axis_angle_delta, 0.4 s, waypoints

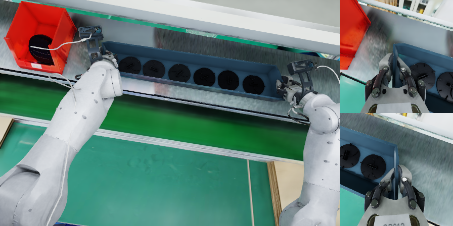R 692 -416 467, 88 23 -42, 30 -95 11, 5. L 726 241 464, 90 23 -37, 29 -95 11, 6. Camera 148 24 1016, 54 -6 -84, 7 -99 11

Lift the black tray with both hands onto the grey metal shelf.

right position: 1.2 -0.4 0.0; rotation: 0.73 0.53 -0.44 0.5; gripper: 0.0
left position: 1.3 0.0 0.4; rotation: 0.77 0.35 0.53 0.3; gripper: 0.0
